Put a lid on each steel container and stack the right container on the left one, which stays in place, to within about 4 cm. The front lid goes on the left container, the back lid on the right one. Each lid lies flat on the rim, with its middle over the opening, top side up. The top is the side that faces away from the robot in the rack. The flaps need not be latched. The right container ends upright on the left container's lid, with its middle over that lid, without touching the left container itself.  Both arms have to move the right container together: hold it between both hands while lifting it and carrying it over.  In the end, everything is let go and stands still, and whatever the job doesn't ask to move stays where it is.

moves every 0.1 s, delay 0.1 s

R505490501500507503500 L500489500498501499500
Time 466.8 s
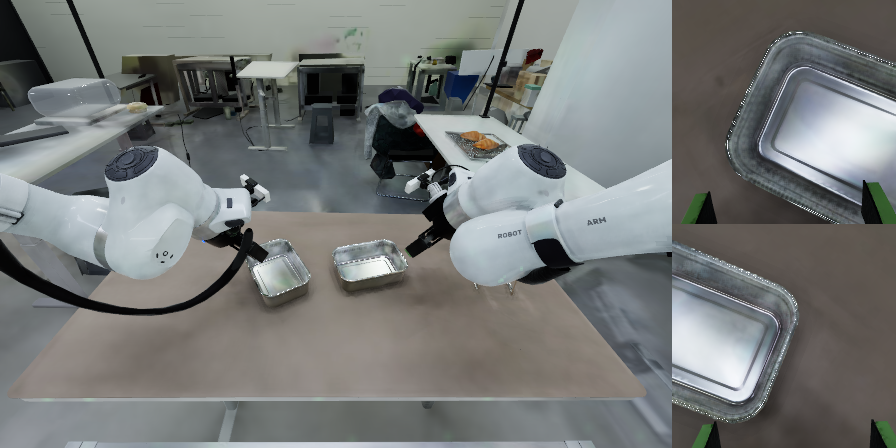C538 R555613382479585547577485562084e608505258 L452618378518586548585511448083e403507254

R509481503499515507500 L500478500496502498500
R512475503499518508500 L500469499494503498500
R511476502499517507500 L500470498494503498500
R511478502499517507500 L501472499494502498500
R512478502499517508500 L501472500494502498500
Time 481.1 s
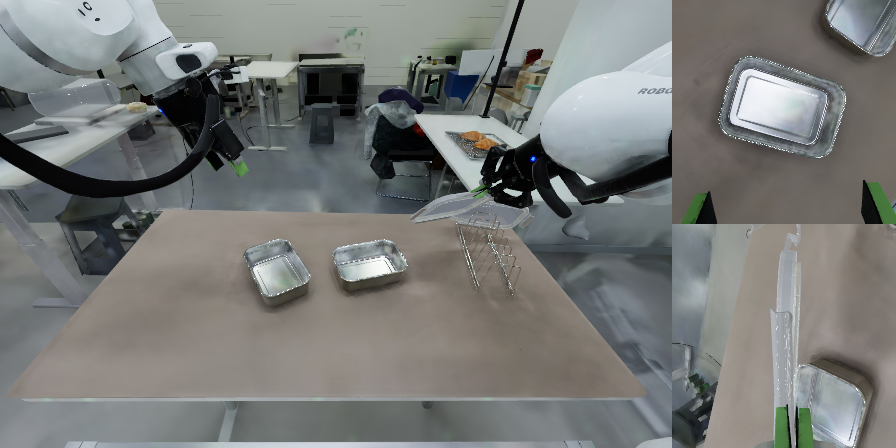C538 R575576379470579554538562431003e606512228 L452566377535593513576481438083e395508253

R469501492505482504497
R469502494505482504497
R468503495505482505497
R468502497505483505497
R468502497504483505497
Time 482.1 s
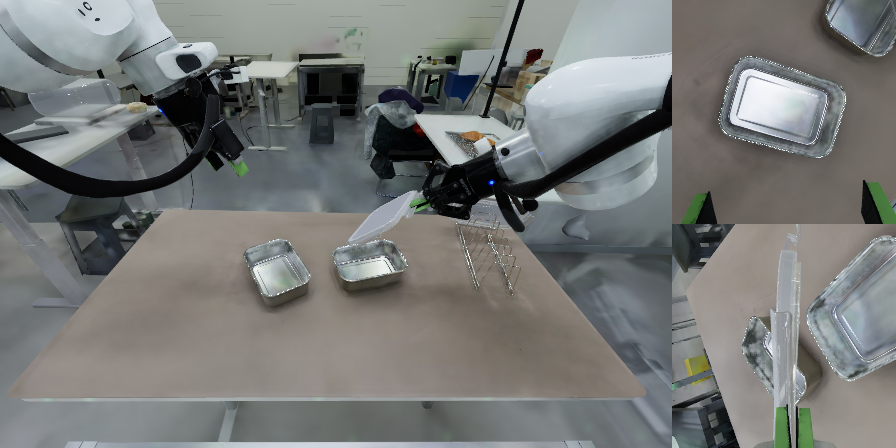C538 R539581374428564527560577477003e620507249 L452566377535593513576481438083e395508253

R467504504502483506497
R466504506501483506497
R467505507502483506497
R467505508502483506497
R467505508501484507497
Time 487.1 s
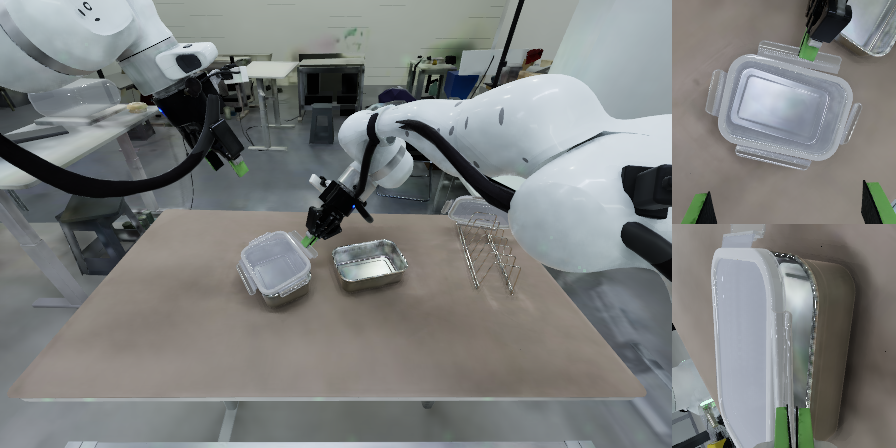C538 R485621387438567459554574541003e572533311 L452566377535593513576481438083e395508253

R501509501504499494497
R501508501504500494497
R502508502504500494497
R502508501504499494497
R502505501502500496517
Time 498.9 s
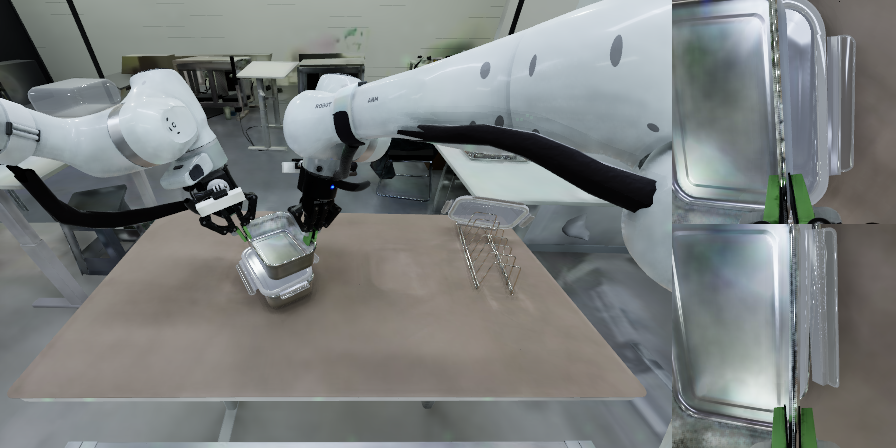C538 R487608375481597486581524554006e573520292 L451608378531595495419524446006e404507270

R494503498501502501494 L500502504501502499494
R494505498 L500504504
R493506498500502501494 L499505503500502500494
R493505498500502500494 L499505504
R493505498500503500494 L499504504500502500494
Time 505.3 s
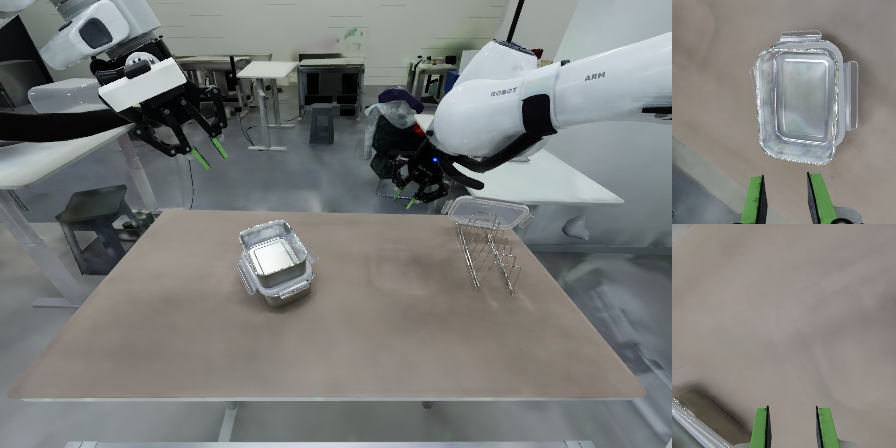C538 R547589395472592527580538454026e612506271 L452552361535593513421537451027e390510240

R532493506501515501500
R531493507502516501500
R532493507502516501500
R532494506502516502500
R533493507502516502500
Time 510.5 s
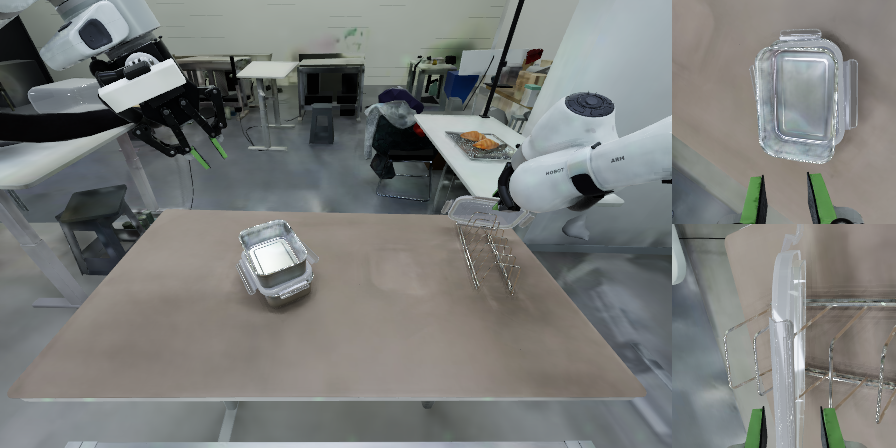C538 R615602416512585551481553417025e611506275 L452552361535593513421537451027e390510240

R500500499500500500471
R500500499500500500480
R500499500500500500489
hold
hold
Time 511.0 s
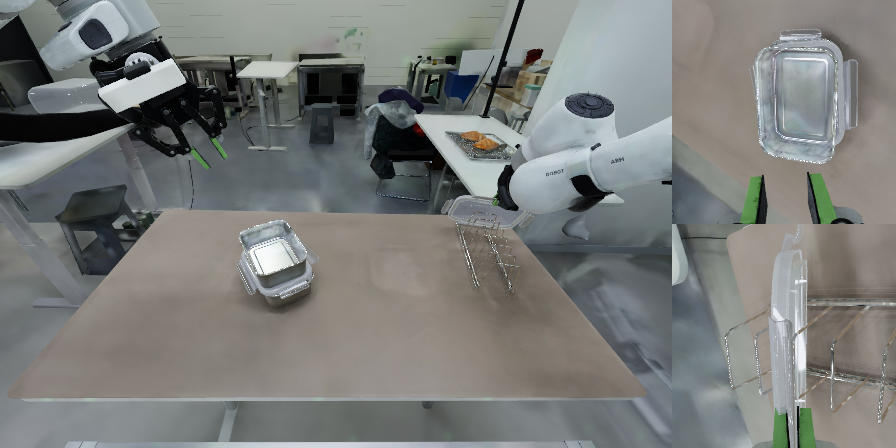C538 R615602416512585551481553417004e612506274 L452552361535593513421537451027e390510240

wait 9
R499487495
R498474491
R497460486
R497457484
R493458486500498500496
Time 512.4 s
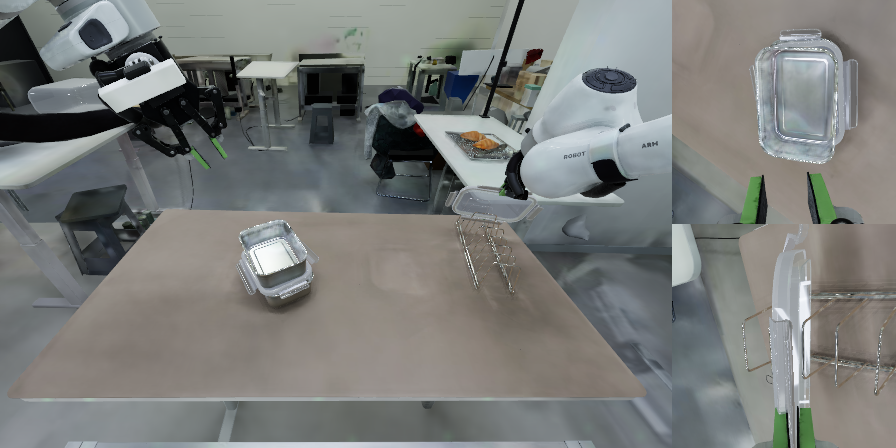C538 R614588411512585551481553417004e614505265 L452552361535593513421537451027e390510240

R489459487501496500496
R479473494501490501496
R471486500501484501496
R467497506502482502496
R468497508503482501496
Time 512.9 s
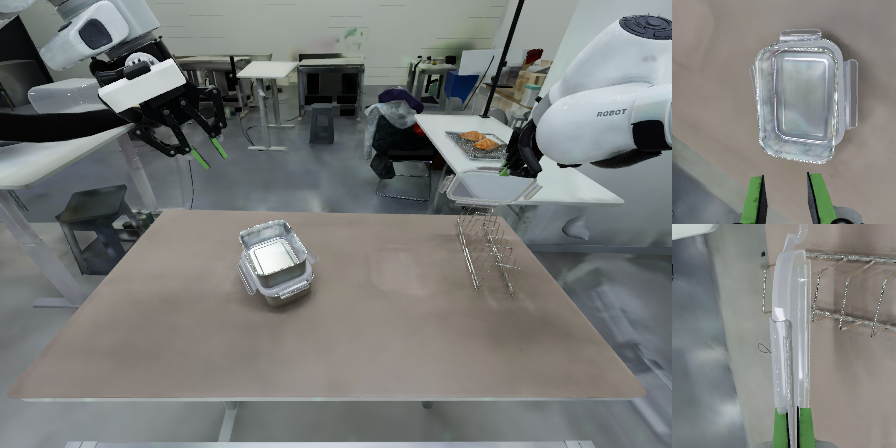C538 R602575408500584554499554416004e617506257 L452552361535593513421537451027e390510240

R468499507503482501496
R467499507502482502496
R468498507502481502496
R468497508503481501496
R468498507503482502496
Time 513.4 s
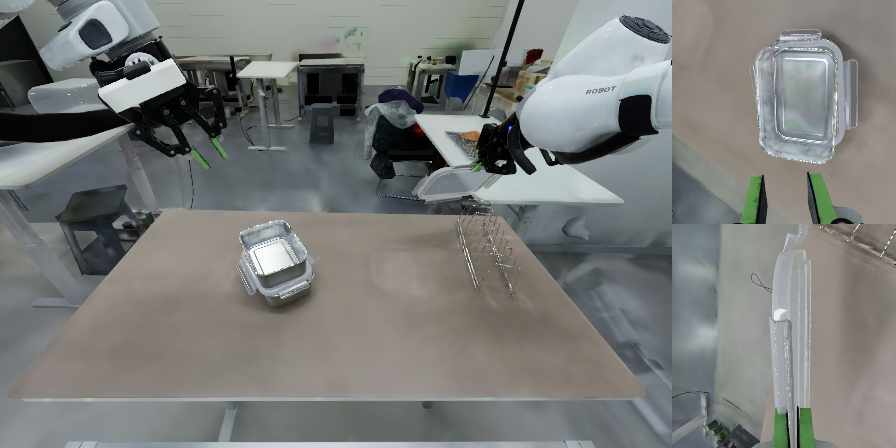C538 R585574410479582554527558423004e619506261 L452552361535593513421537451027e390510240

R467499507503482502496
R467498506503482502496
R467498505502482503496
R467499503502482504496
R468500503503482504496
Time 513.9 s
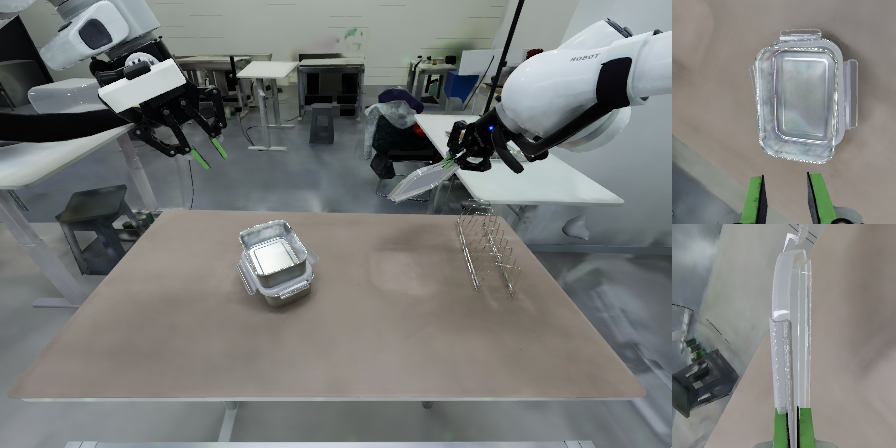C538 R565573411456577546550563441004e618506268 L452552361535593513421537451027e390510240

R467501501503482505496
R467501500503483505496
R468500499503483506496
R467501498502483506496
R467502497502483507496
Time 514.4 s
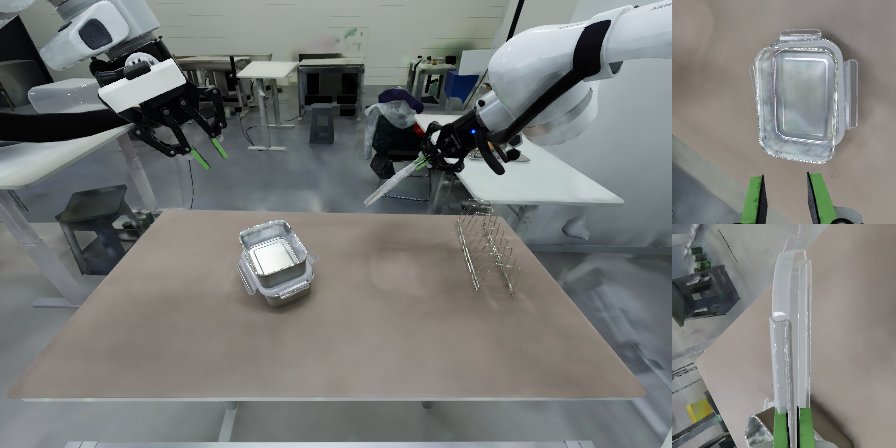C538 R548574409438571532559570461004e614506275 L452552361535593513421537451027e390510240

R468502498503484508496
R468503495503484509496
R469504494502484508496
R469504494502485508496
R468504494502485509496
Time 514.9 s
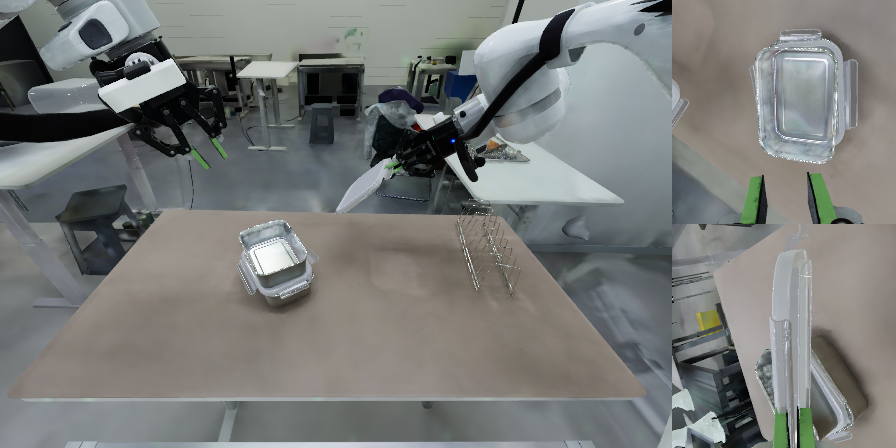C538 R530575404421559513557580482004e604508282 L452552361535593513421537451027e390510240

R469505492501485510496
R471505492501486510496
R471505492501486510496
R470505491501486510496
R470506491501485509496
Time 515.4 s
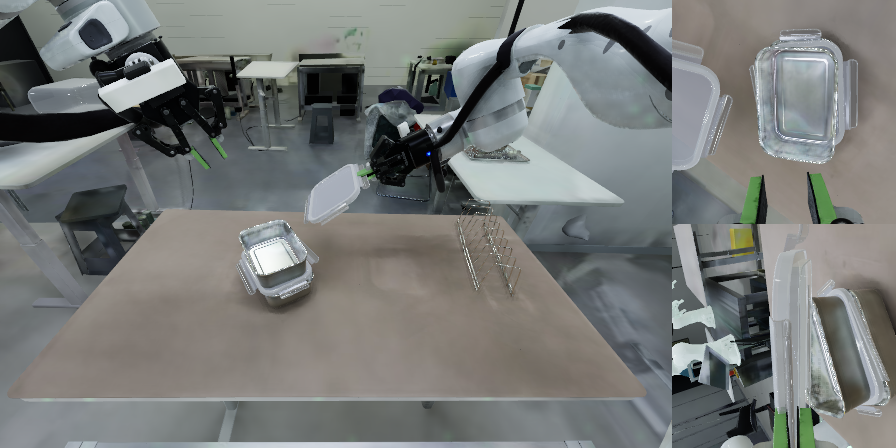C538 R513577397410543489543590499004e591513292 L452552361535593513421537451027e390510240

R470507492501486509496
R470508492500487509496
R471511492500488509496
R472513492500489508496
R473515493500490507496
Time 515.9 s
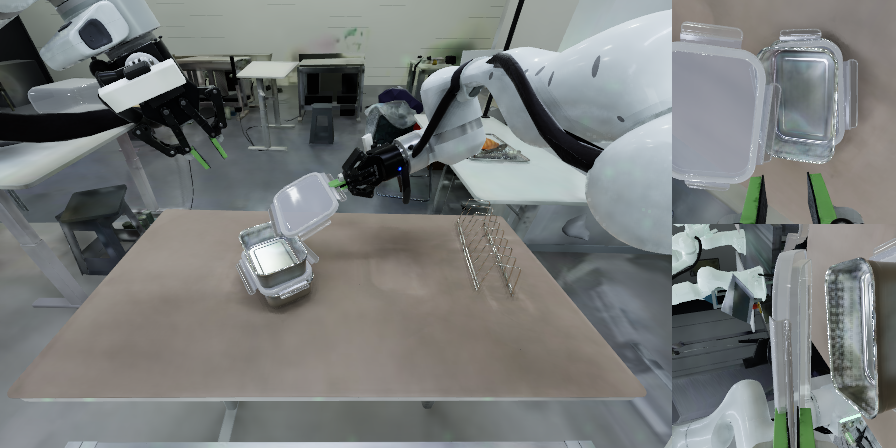C538 R497582391410528467527596508004e581522303 L452552361535593513421537451027e390510240

R474517493499491506496
R476517494498492505496
R486511498499496503496
R490509499499497502496
R491509498499498502496
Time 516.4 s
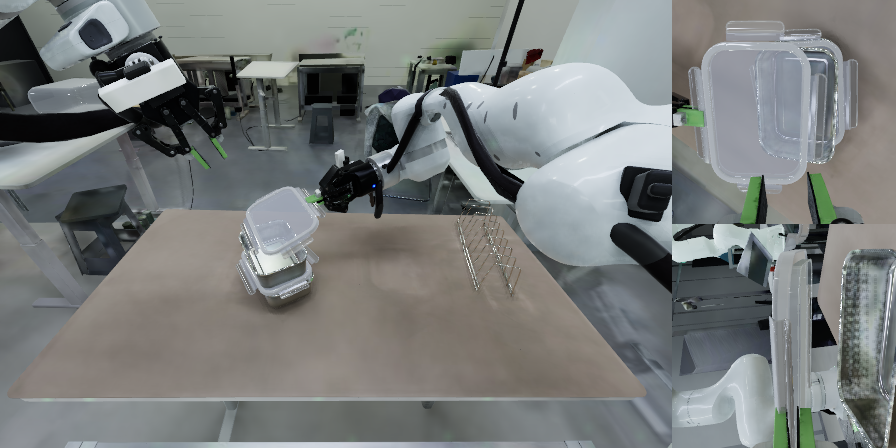C538 R487588387413520456517598510004e574531310 L452552361535593513421537451027e390510240

R488513498499497502496
R490512499499498502496
R495505500
R497505501499499501496
R496507501
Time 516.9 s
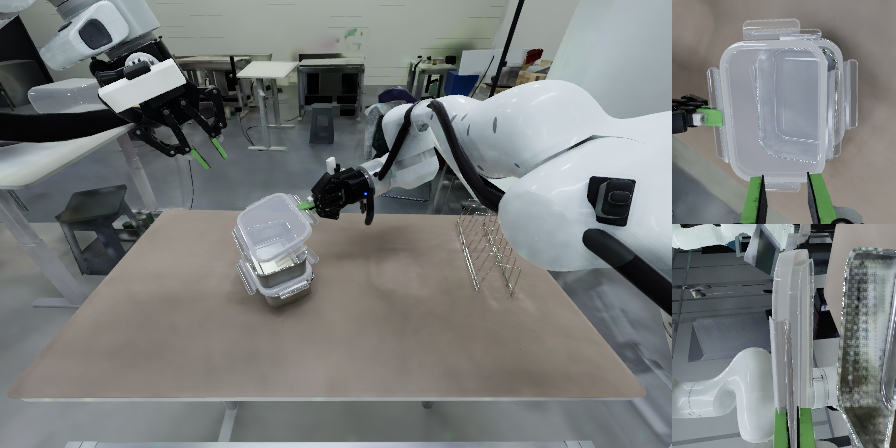C538 R482592385414516452514599509004e572534313 L452552361535593513421537451027e390510240

R495508501
R495507500500499501496
R495505500
R497506501
R500504502
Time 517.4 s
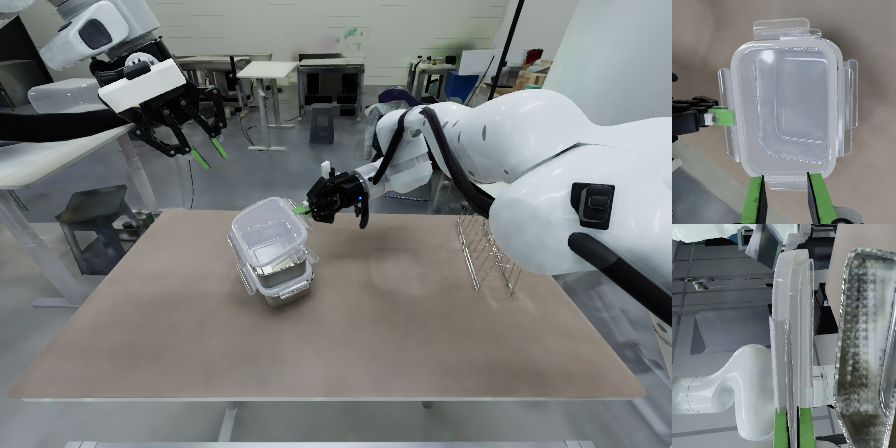C538 R480595384415515450512599509004e571536314 L452552361535593513421537451027e390510240

R501502502
R500502502
R500502502
R500502502
R500502502
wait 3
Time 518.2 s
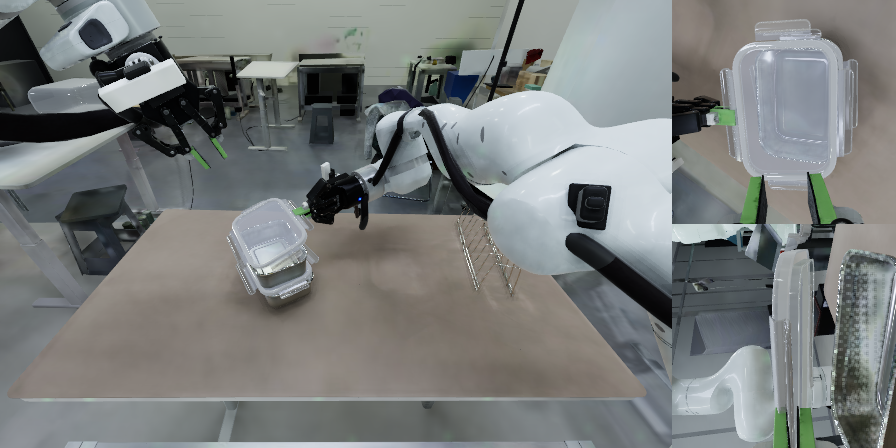C538 R480595384415515450512599509004e571538315 L452552361535593513421537451027e390510240

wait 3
R500509501499500499496
R499518501499501498496
R501523502
R504520501
R506516502
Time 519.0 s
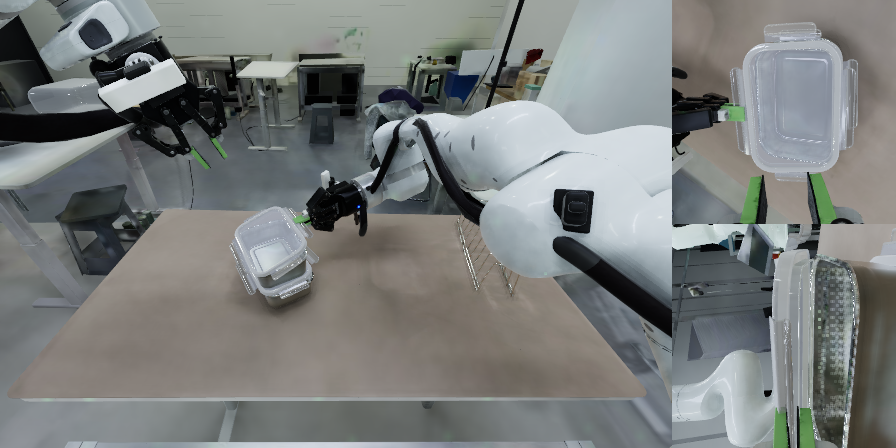C538 R480603385414516451514599508004e570540316 L452552361535593513421537451027e390510240

R505515501
R502510500
R501507499
R502507500
R502509500
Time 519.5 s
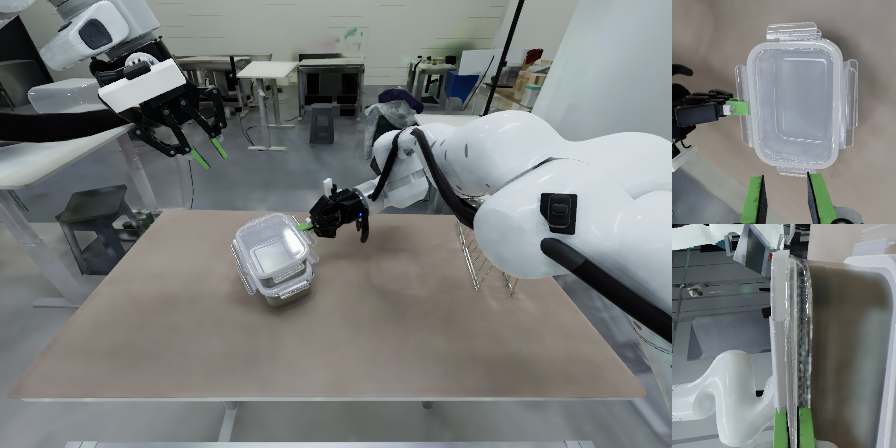C538 R481608386414516451514599507004e570542318 L452552361535593513421537451027e390510240

R502508500
R501506500
R501506500
R502507500
R501505499500500500516
